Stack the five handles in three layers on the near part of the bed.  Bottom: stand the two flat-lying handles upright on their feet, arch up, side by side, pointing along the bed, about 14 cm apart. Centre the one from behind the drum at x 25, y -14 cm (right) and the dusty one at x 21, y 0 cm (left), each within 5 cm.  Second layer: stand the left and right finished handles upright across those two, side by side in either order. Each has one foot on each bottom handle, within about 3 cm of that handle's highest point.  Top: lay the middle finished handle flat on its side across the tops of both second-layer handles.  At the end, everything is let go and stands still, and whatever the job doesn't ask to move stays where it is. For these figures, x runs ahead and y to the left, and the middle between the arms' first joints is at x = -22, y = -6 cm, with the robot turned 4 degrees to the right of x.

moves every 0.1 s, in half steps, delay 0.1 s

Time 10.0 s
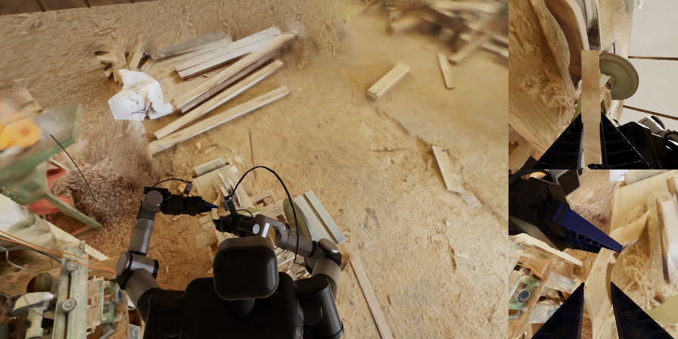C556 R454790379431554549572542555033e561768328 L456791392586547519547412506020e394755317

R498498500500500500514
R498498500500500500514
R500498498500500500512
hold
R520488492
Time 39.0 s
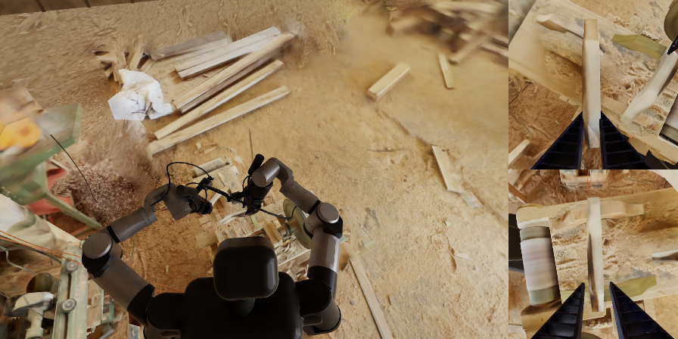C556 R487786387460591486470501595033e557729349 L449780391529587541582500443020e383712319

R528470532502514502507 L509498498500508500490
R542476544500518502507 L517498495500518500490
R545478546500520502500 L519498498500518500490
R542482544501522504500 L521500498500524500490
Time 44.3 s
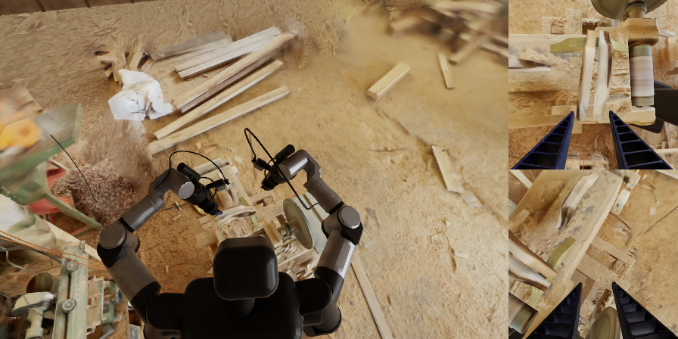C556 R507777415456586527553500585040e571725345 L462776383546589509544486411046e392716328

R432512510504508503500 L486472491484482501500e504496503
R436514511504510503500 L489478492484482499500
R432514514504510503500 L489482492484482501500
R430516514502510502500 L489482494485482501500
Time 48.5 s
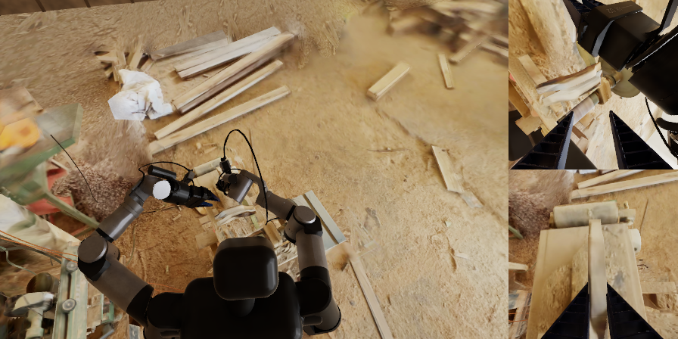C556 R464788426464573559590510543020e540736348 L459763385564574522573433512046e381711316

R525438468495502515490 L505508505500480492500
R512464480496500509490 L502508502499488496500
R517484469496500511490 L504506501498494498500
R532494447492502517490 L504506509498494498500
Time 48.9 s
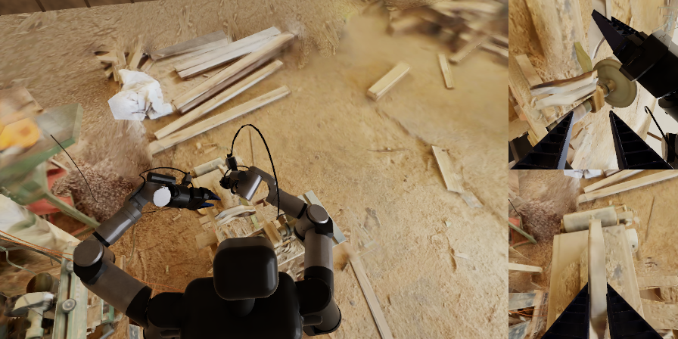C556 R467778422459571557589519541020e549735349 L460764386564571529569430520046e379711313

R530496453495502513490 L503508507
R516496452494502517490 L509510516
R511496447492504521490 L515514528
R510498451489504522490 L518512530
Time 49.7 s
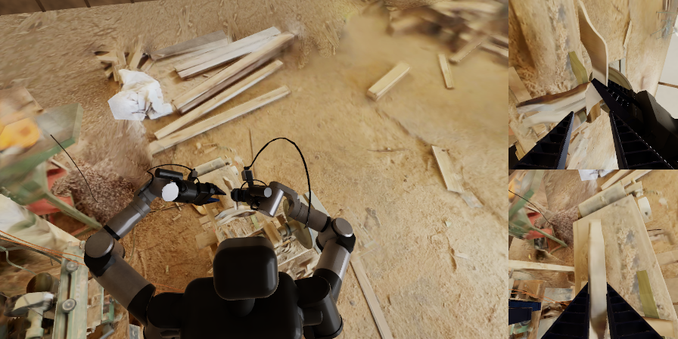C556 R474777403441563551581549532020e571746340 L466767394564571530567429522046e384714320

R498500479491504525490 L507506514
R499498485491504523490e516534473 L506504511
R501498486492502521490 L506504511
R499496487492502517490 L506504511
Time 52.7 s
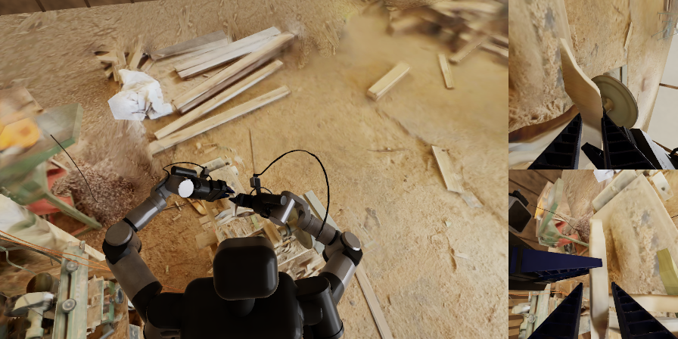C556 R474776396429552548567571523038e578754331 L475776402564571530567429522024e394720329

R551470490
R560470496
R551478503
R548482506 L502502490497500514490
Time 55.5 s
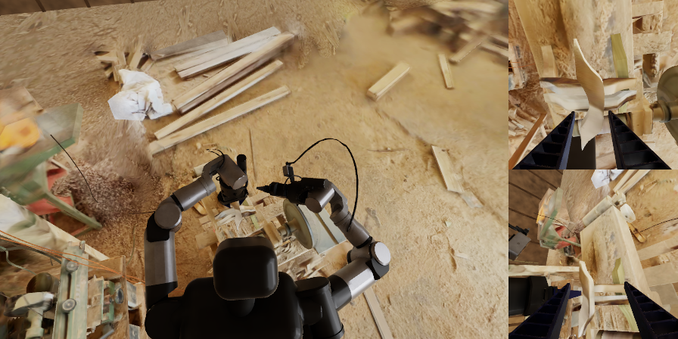C556 R507762400429551548567571523069e596744321 L477777388497600508595500531049e432704340

L492470490500500500515
L494478491
L495480493
L495482495
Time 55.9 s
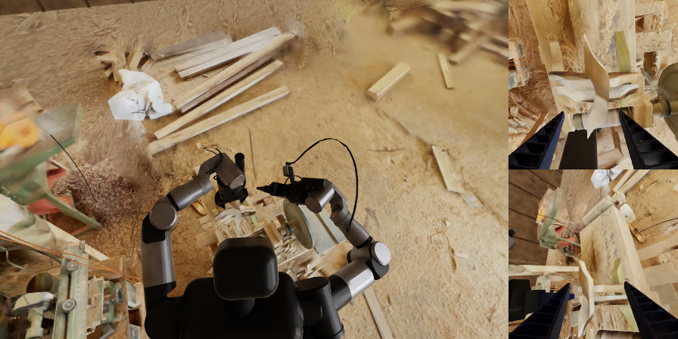C556 R507763400429551548567571523069e596744321 L475772385497600507595501532070e430701339

L495484495
L495486495
L495486495
L497488495
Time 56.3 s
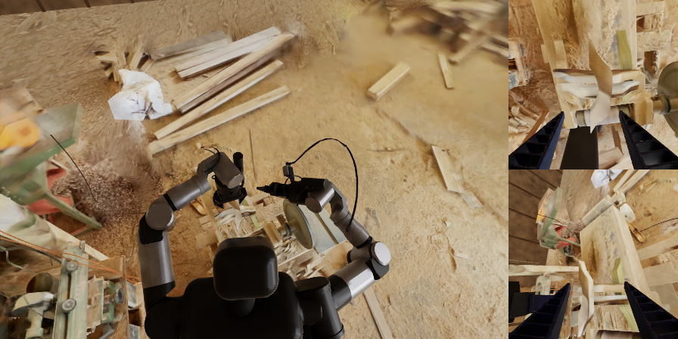C556 R507763400429551548567571523069e596744321 L474770384497600508595501532070e428699338

L498492498
L500496500
hold
hold
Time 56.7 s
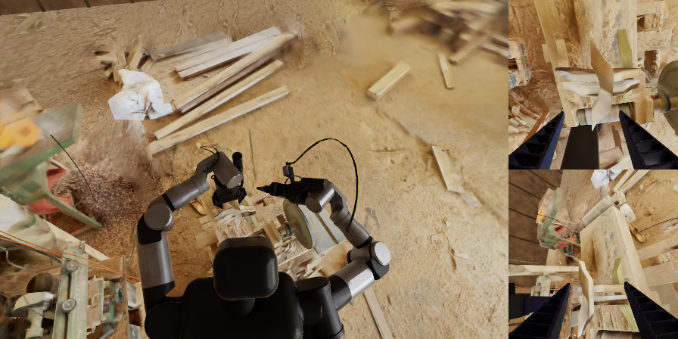C556 R507763400429551548567571523069e596744321 L474769384497600508595501532070e428699338

hold
hold
hold
hold
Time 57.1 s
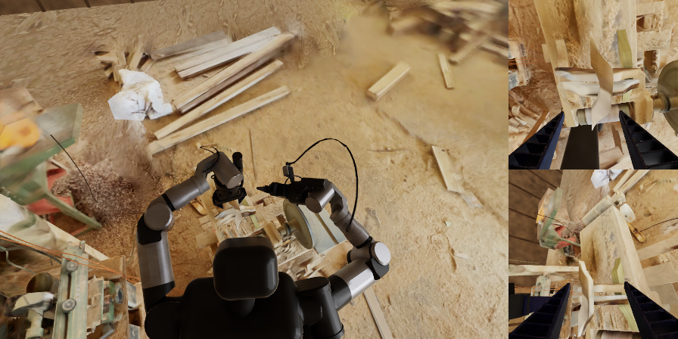C556 R507763400429551548567571523069e596744321 L474768384497600508595500532070e428699338

hold
hold
hold
hold
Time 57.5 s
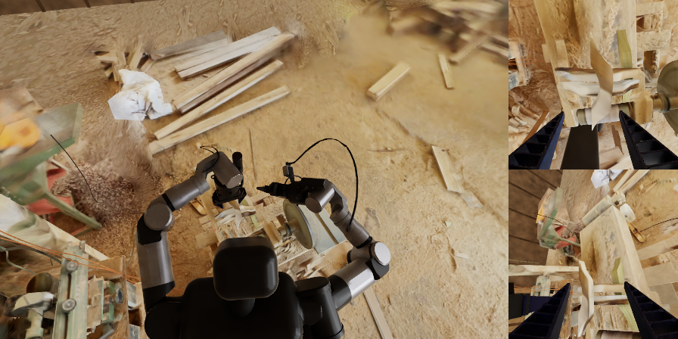C556 R507763400429551548567571523069e596744321 L474768384497600508595500532070e428699338

hold
hold
hold
hold
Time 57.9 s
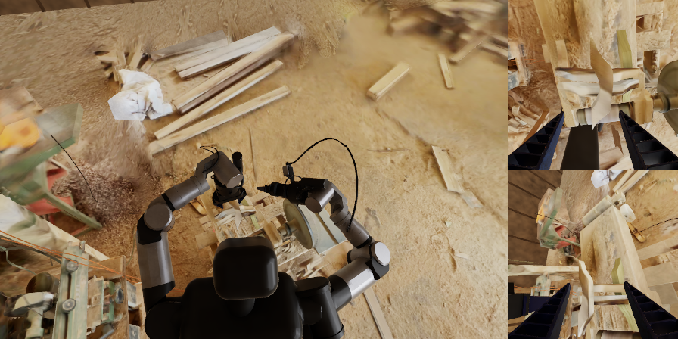C556 R507763400429551548567571523069e596744321 L474768384497600508595500532070e428699338

done
